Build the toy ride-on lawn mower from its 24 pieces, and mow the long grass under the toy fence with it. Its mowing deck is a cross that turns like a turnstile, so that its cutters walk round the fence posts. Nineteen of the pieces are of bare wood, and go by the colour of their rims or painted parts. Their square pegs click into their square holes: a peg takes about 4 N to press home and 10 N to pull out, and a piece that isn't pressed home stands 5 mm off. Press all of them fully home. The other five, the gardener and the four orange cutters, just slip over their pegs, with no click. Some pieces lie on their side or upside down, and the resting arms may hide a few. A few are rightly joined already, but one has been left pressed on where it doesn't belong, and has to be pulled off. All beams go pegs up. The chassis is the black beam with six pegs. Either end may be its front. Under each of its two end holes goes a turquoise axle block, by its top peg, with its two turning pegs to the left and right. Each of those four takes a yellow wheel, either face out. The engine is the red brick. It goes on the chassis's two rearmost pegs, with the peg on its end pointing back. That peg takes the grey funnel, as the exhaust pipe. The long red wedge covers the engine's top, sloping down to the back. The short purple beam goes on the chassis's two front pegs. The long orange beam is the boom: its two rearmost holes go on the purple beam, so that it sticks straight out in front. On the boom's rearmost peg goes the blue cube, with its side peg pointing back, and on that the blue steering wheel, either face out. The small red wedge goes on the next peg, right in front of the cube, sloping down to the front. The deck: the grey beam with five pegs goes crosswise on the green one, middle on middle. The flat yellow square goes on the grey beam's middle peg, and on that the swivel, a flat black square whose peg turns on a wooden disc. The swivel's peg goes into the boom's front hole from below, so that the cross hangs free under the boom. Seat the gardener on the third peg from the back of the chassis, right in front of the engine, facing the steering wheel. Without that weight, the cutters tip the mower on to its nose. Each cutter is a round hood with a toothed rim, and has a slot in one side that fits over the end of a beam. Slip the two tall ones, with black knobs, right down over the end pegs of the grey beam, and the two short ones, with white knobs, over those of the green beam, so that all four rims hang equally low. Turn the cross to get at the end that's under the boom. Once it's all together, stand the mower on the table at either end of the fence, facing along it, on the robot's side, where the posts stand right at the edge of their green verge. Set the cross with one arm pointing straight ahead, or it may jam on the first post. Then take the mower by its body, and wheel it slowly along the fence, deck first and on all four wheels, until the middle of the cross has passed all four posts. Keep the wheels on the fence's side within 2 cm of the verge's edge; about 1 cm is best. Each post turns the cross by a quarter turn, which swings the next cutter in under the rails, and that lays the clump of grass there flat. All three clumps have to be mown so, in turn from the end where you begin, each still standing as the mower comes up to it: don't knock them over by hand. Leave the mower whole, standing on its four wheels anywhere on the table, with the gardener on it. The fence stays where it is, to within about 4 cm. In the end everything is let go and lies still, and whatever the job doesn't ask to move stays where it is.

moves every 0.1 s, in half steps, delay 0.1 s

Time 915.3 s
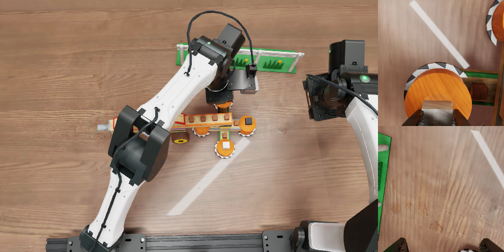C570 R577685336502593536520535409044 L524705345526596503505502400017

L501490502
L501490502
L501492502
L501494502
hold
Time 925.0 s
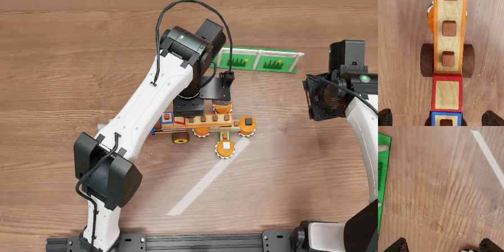C570 R577685336502593536520535409044 L498682328501600500505500400058

L489518491
L489510493
L492506496
L493504498
L495506498
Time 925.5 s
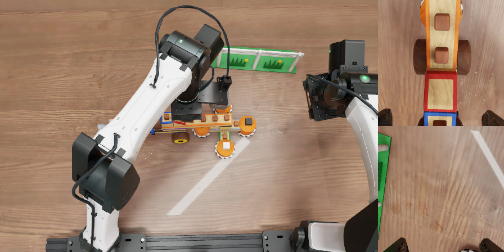C570 R577685336502593536520535409044 L498684327500600500505500400058

L495506498
L496504499
hold
hold
hold
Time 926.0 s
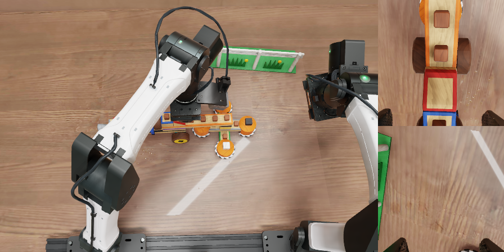C570 R577685336502593536520535409044 L497684327499600499505499400058

hold
L503524497
L506550494
L502572489497500503500
L501578485494500506500
L499566485493500504500
L501556489495500504500
